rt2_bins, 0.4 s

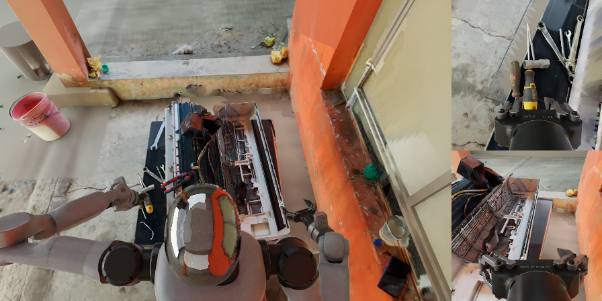R 299 -340 216, 79 22 -58, 27 -96 0, 102. L 381 347 79, 31 -8 -95, 35 -92 19, 43. Camera -142 -33 1331, 54 -2 -84, -3 -100 0

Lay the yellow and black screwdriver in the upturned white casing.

0 128 128 128 128 128 128 0 132 132 123 134 130 130 145
